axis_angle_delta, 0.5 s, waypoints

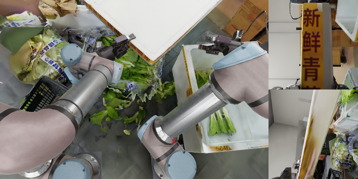R 518 -378 525, 32 95 -5, 15 -10 -98, 87. L 542 -60 536, 50 -86 0, 1 0 -100, 50. Camera 72 3 1272, 31 -7 -95, -8 -100 5

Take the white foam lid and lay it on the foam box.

right position: 5.3 10.3 0.9; rotation: 0.62 0.78 -0.12 11.3
left position: 0.0 0.0 0.0; rotation: 0.00 -0.21 -0.98 0.1; gripper: 0.9
